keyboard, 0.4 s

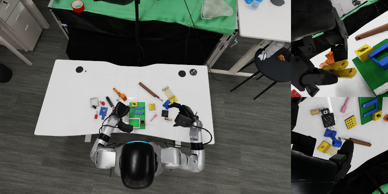R 145 911 229, -70 70 -11, -25 -9 96, 93, tips -4 30 133, -7 141 128, -42 45 65. L -150 1036 293, -20 92 35, -73 9 -68, 15, tips 16 -74 124, 14 -95 130, -36 -43 60. Camera 1091, 0 93 36, 100 0 0

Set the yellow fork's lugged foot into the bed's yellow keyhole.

R> z4 L> r15 w12 k6 q11 l19 x15
